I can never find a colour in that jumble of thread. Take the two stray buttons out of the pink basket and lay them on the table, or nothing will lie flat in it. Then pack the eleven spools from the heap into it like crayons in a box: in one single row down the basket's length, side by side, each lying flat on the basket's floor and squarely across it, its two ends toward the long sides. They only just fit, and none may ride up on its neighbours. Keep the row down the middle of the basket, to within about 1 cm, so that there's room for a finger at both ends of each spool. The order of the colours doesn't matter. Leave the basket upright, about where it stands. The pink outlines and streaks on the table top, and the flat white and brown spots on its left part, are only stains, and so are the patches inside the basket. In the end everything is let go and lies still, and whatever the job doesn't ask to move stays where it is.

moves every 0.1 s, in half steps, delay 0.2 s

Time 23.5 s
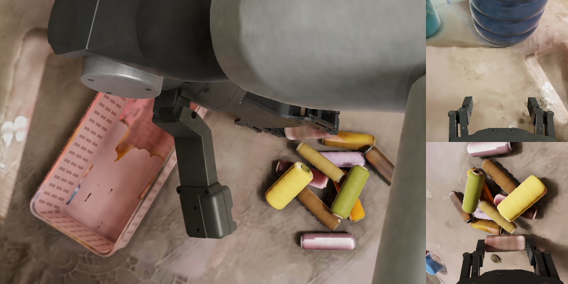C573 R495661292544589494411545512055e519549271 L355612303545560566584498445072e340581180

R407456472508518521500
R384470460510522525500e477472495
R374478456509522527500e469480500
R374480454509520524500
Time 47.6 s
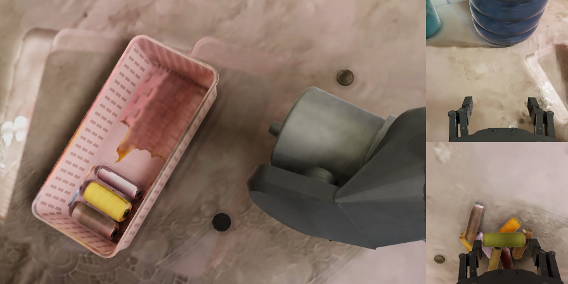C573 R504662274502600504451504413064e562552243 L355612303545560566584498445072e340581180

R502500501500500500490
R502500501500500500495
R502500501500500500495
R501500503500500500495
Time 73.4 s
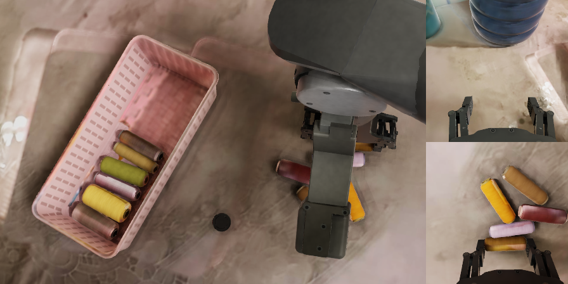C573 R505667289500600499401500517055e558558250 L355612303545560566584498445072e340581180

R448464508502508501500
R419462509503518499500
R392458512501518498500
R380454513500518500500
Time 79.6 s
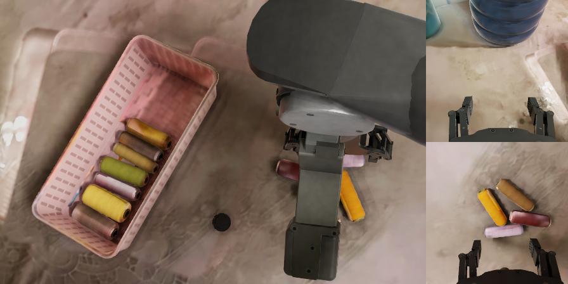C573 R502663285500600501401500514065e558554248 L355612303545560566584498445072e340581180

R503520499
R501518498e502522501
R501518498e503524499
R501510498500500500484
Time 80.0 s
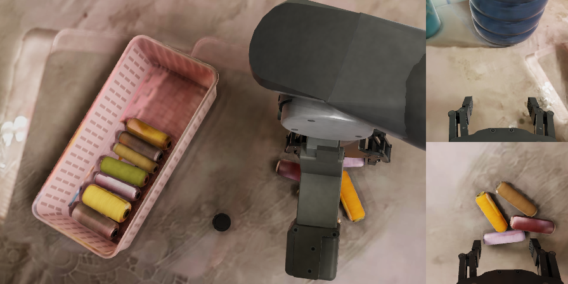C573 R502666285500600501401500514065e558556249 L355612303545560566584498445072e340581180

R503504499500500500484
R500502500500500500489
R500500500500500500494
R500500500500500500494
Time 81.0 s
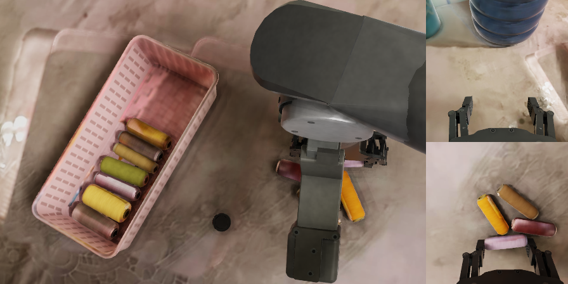C573 R502665285500600500401500514056e558558249 L355612303545560566584498445072e340581180

R428464522502518501500
R403456532503520499500
R390452534501522498500
R382450536502522501500
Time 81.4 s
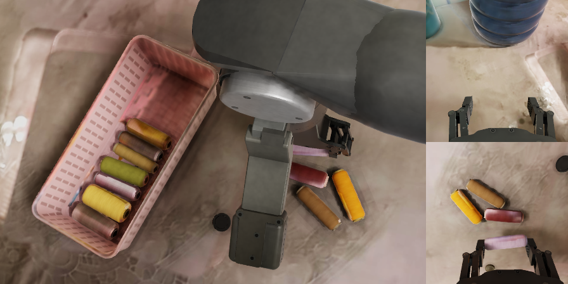C573 R491658287500600500403500523056e552555254 L355612303545560566584498445072e340581180

R383452534502524501500
R389454533502522501500
R392454530500520500500e407476537
R417476524500518500500e421476527
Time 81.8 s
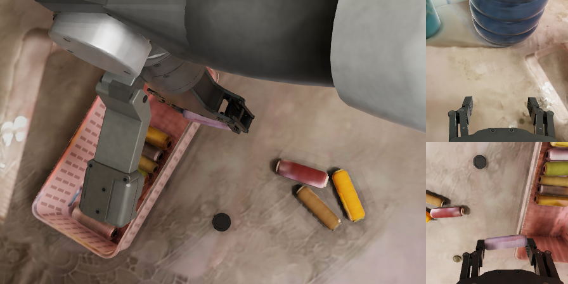C573 R468649294501600500408500540056e536554266 L355612303545560566584498445072e340581180

R442494523503514499500
R474516512501508498500
R489526503
R499520502e490496501
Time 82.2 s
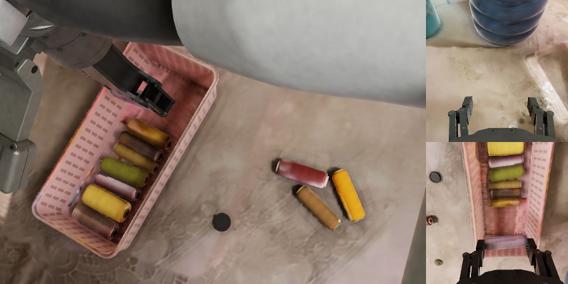C573 R452645298500600500414500551056e522552271 L355612303545560566584498445072e340581180

R502508501e493488500
R505500503
hold
hold
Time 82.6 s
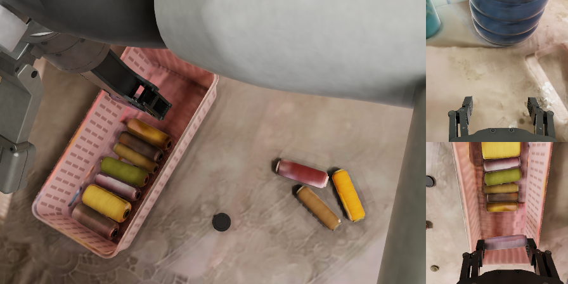C573 R451648299500600500414500551056e519552272 L355612303545560566584498445072e340581180

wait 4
R500512500500504500500
R500524500500508500500
R501550498499512502500
R502568501499516502500
R504566498498510499500
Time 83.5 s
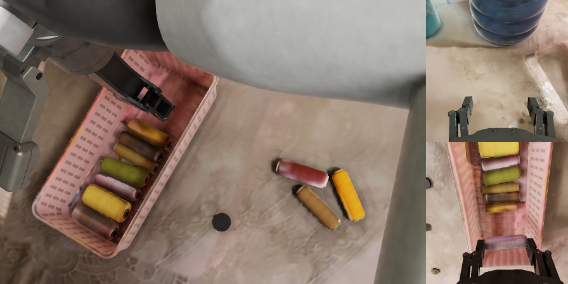C573 R451651299500600501416500555056e519554272 L355612303545560566584498445072e340581180

R502554497
R501542498
R501534498
R497522493
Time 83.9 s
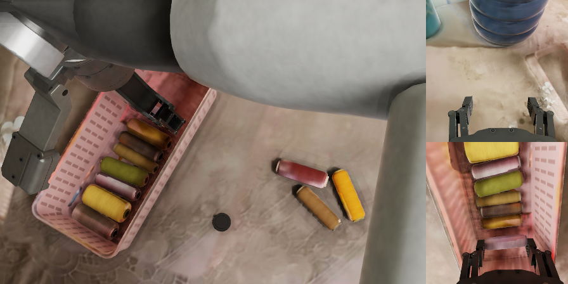C573 R452663299500600500419500559056e517560273 L355612303545560566584498445072e340581180

R495512490
R495506492500500500514e504516500
R499504495500500500505e505516499
R498502496
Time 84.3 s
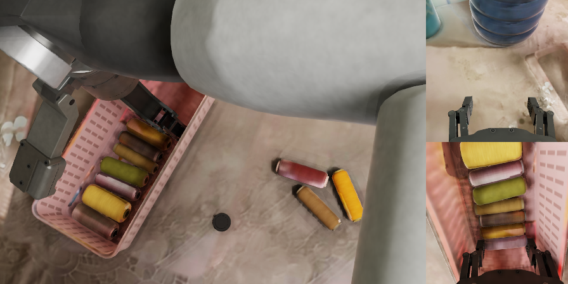C573 R451667298500600500419500559057e516563273 L355612303545560566584498445072e340581180

hold
hold
hold
hold
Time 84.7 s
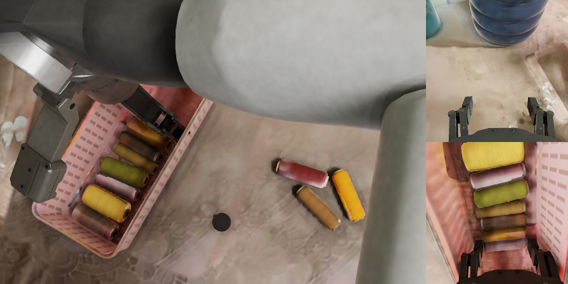C573 R451667298500600500419500559061e517564273 L355612303545560566584498445072e340581180

hold
R500488500
R500476500
R499444502
R499420502
R507418500
R518426494
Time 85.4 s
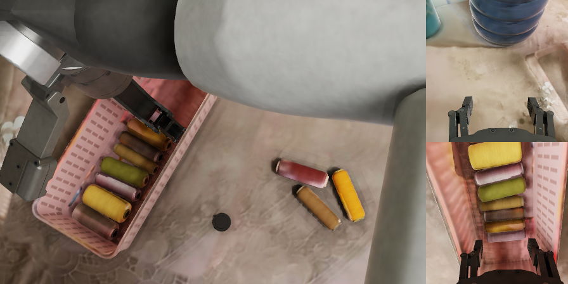C573 R451660297500600499420501559061e519561273 L355612303545560566584498445072e340581180

R546460481502512501500
R569488472502526501500
R594512457498532499505
R607522451498532499505e589490454
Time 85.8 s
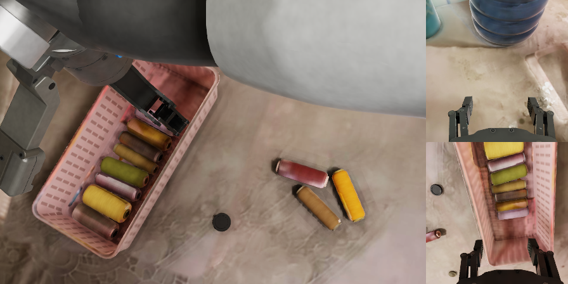C573 R458649295500600501424499565061e528554269 L355612303545560566584498445072e340581180

R615526446498534499500e594494442
R615526446499534497500
R610526446498534499500
R609526447500532500500
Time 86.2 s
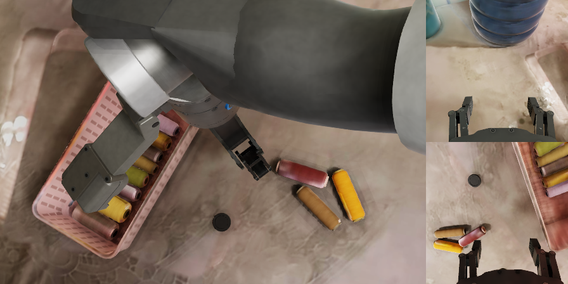C573 R480653286500600501443500582065e546553259 L355612303545560566584498445072e340581180

R593522456500528500500
R572520462497524501500e554522430
R541522478500514500500e531524460
R517526487
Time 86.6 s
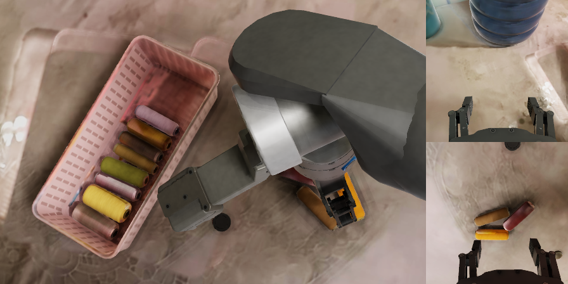C573 R500657277500600500462500593065e562555244 L355612303545560566584498445072e340581180

R504516493
R502508497
hold
hold
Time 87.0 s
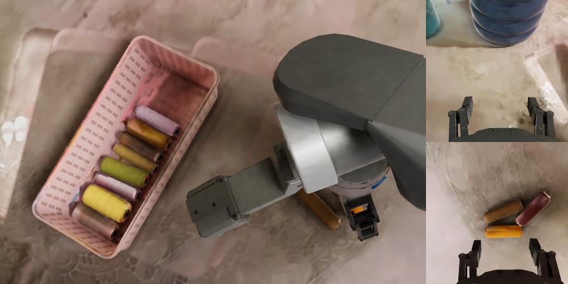C573 R504661274500600500466500594065e565558240 L355612303545560566584498445072e340581180

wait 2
R500508500
R500512500
R499516497
R499518497
R501520498
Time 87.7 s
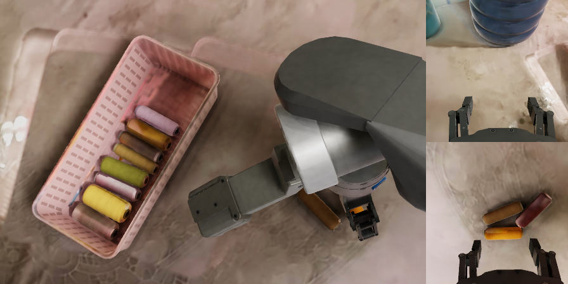C573 R504663275500600501466499594065e565559240 L355612303545560566584498445072e340581180

R501520498
R501518498
R500518500
R500510500500498500484
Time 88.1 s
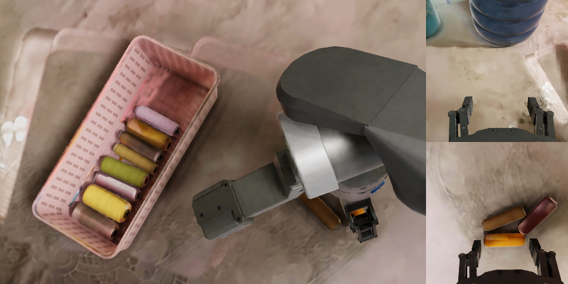C573 R504666274500600501466499594065e564561241 L355612303545560566584498445072e340581180

R499504497498498499484
R498500499498500499489
R500500500499500502494
R500500500499500502494
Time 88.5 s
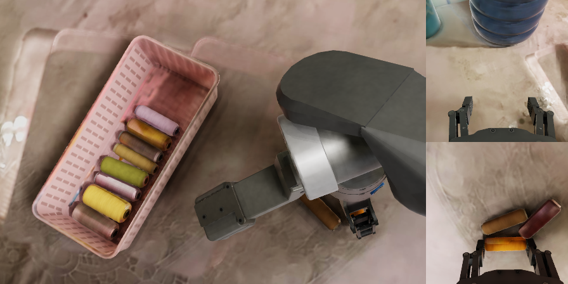C573 R504668275501600500465500594055e564562242 L355612303545560566584498445072e340581180

R501500498500500500494
R501500498500500500504
hold
hold
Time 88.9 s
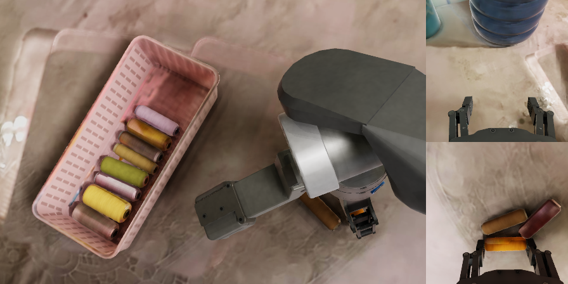C573 R504668275500600500465500594055e564561242 L355612303545560566584498445072e340581180

R500486500
R500474500
R488466509
R479466515
R448464532502482501500
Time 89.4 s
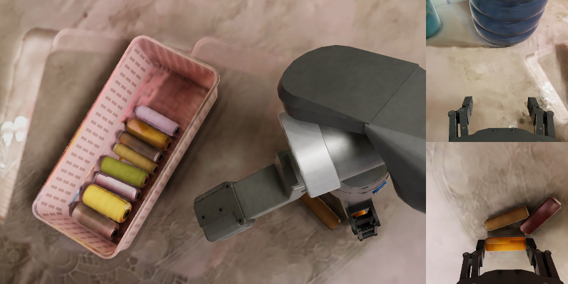C573 R504665274500600499465501594055e564560242 L355612303545560566584498445072e340581180

R424462545502464501500
R403454560504458500500
R392452565503460499500
R386448569502458501500e409484573
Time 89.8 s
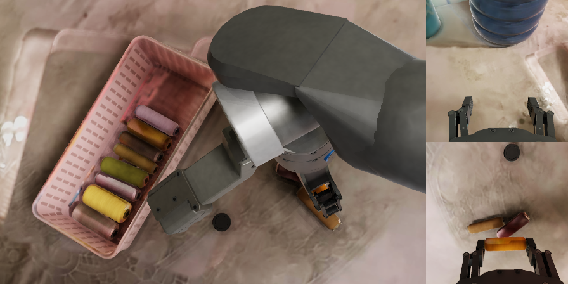C573 R492658280500600499450501587055e556557251 L355612303545560566584498445072e340581180

R386448569502458501500
R388450568503460502500
R392452565503462502500
R418472551502472501500
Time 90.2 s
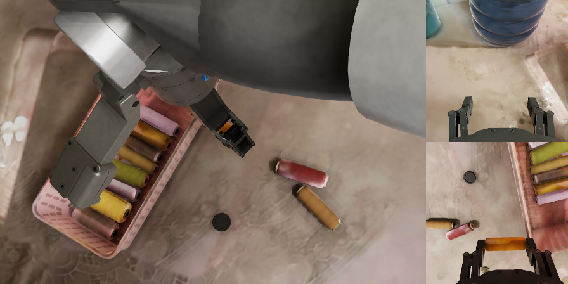C573 R470649292501600499426501567055e538553265 L355612303545560566584498445072e340581180

R438492537502478501500e429482520
R466514521502488501500e453486511
R489526514
R500518504
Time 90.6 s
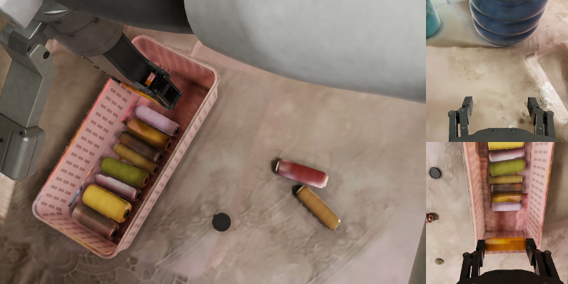C573 R454645301499600499414500551055e522551271 L355612303545560566584498445072e340581180

R498506499
hold
hold
R499512502
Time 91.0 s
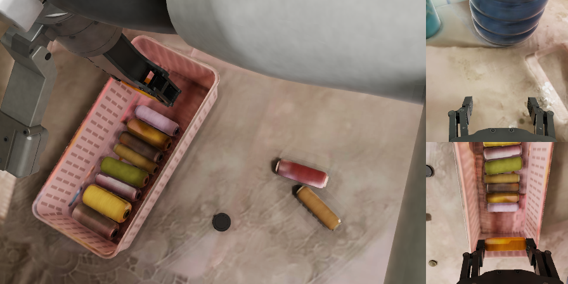C573 R454648302500600500414500551055e520552272 L355612303545560566584498445072e340581180

R501526503
R504554500498502499500
R504572500
R504568498
R504554498
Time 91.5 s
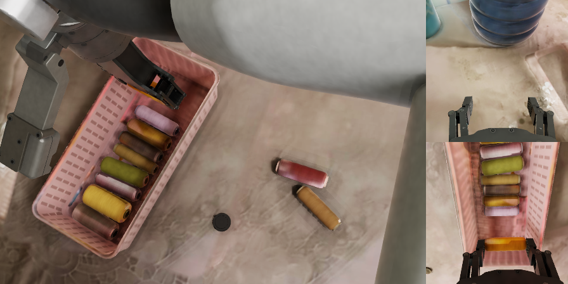C573 R453655303500600500414499551055e519555272 L355612303545560566584498445072e340581180

R500538496
R499530495
R495516490
R494508487e504518500
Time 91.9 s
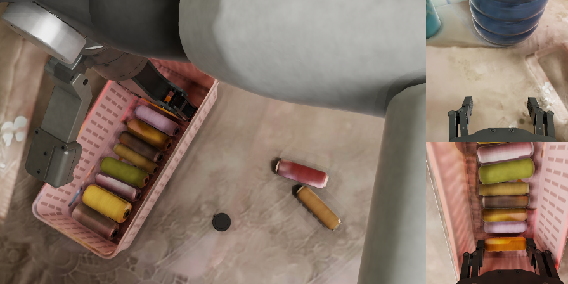C573 R454665302500600500414500551055e517561273 L355612303545560566584498445072e340581180

R496504491500500500514e505516499
R496502495499502502505
hold
hold
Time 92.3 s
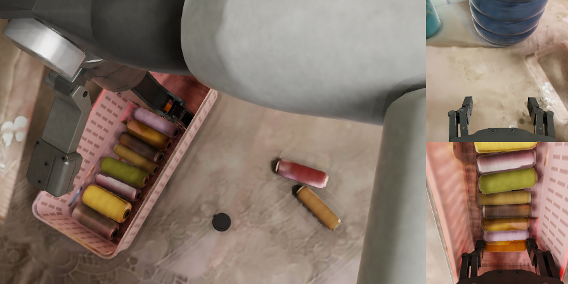C573 R453667300500600500414500551060e517564273 L355612303545560566584498445072e340581180

hold
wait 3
R500488500
R500476500
R499444502
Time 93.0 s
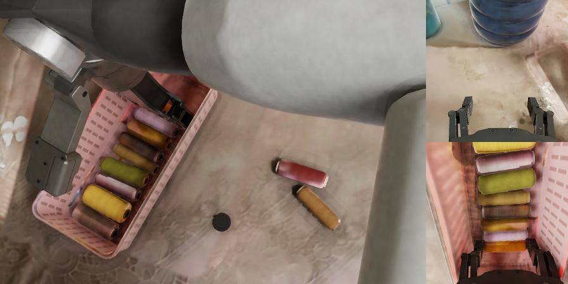C573 R453667300500600500414500552060e518563273 L355612303545560566584498445072e340581180

R499418502
R507416500
R519426493
R549460478501494498500
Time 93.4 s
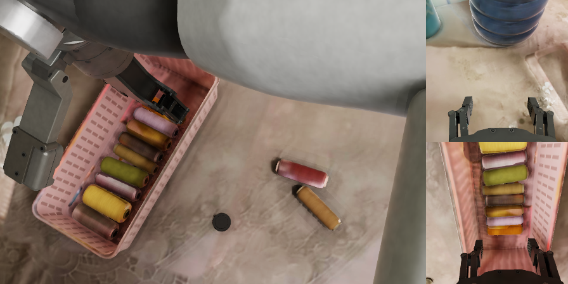C573 R453656300500600499415500552060e520558272 L355612303545560566584498445072e340581180

R570488465501486498500
R596512451500484500505
R607520443500486500505
R614524440499486497500e585478444
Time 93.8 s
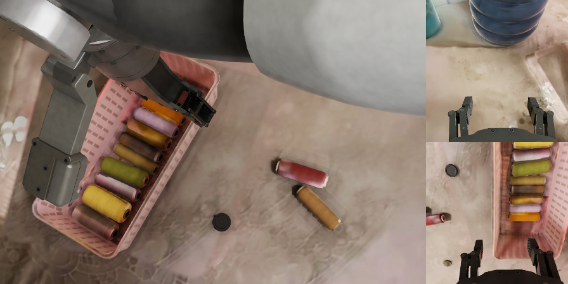C573 R464649295500600500412500547061e531551267 L355612303545560566584498445072e340581180

R609524440498486499500e580480438
R589532454498488499500
R567540463498492499500
R535538477
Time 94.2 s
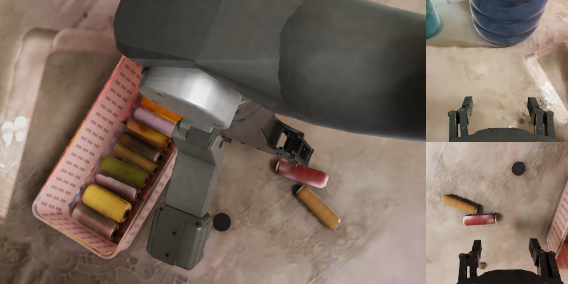C573 R486654284500600501407499537064e548549257 L355612303545560566584498445072e340581180

R514534485
R503520495
R502508497
hold
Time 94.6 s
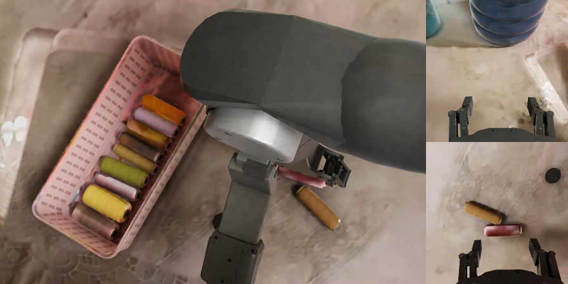C573 R492660281500600500406500535064e553551254 L355612303545560566584498445072e340581180

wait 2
R501508498
R501512498
R501516498
R501520498
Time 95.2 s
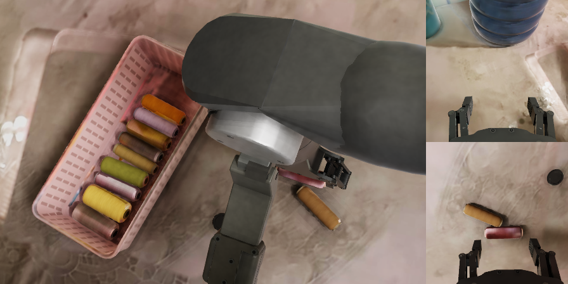C573 R492662281500600500406500535064e552551254 L355612303545560566584498445072e340581180

R501520498e504526500
R501520498e504528500
R499518502
R499516502
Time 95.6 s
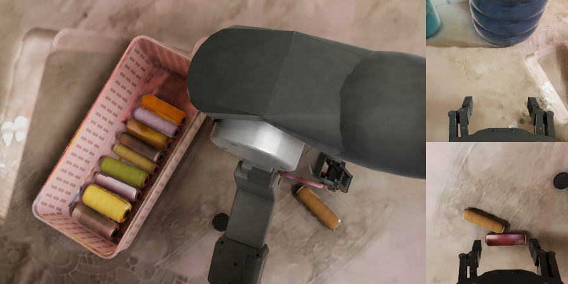C573 R492666280500600500406500534064e552554255 L355612303545560566584498445072e340581180

R499508502500500500484
R501504498500500500484
R500502500500500500490
R500500500500500500495
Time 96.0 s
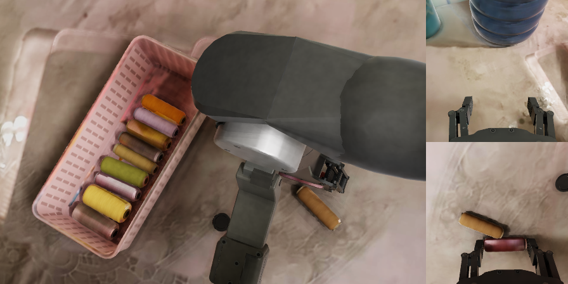C573 R492668280500600500406500535057e552557255 L355612303545560566584498445072e340581180

R501500498500500500495
R501502498500500500494e504508498
R500486500500500500504
R500472500
R491454506
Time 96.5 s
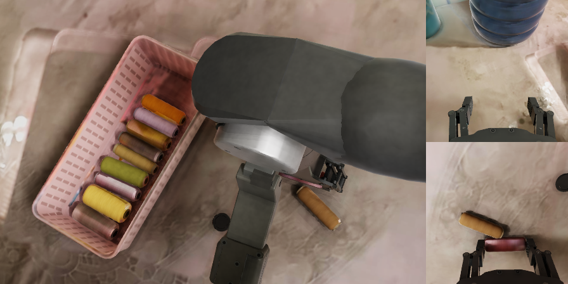C573 R492668280500600500406500535055e553557255 L355612303545560566584498445072e340581180

R488446512
R457446532503504499500
R432448550503510499500
R406446567502512501500
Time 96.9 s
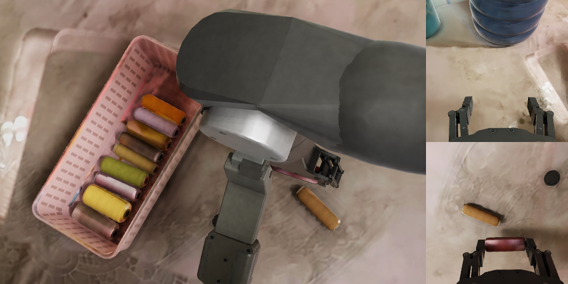C573 R490660281500600499407501536055e552554255 L355612303545560566584498445072e340581180

R398446576502514501500
R393448575503514502500
R398450571502514501500e402480541
R419470556502512501500e414482530
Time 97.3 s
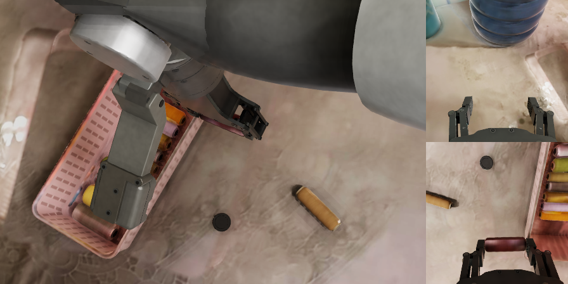C573 R472649294501600499410501544055e538552264 L355612303545560566584498445072e340581180

R440486548503508499500
R470512526
R484526511
R496520502
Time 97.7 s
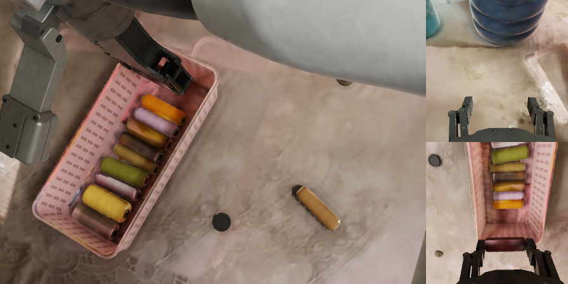C573 R457645304500600500414500551055e523550270 L355612303545560566584498445072e340581180

R498506499e493492500
Re496488500
R502498504
hold
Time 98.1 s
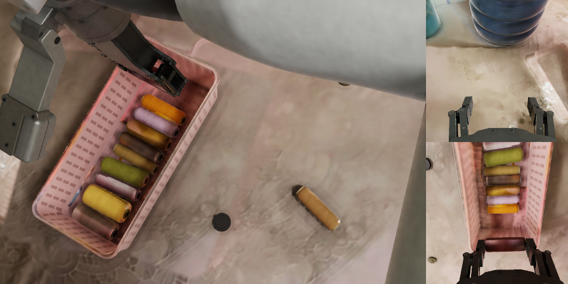C573 R455648305500600500414500551055e520552271 L355612303545560566584498445072e340581180

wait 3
R500512500
R502528501
R503556499
R503574499
